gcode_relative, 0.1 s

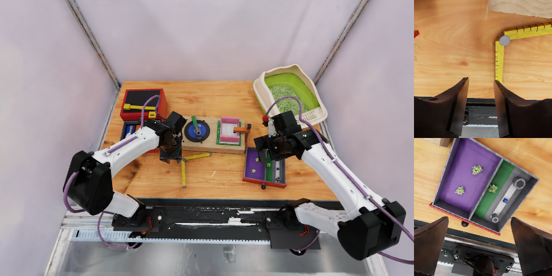R 220 -228 136, 38 12 -92, 31 -95 0, 86. L 225 174 83, 20 0 -98, 4 -100 1, 36. Camera -115 11 854, 50 2 -86, 2 -100 -2

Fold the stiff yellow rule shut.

T1 G91 G1 X0.0 Y0.0 Z0.0 A0.0 B0.0 C0.0 S86.9
T2 G91 G1 X-6.3 Y-8.8 Z-1.9 A0.2 B0.1 C0.3 S36.5
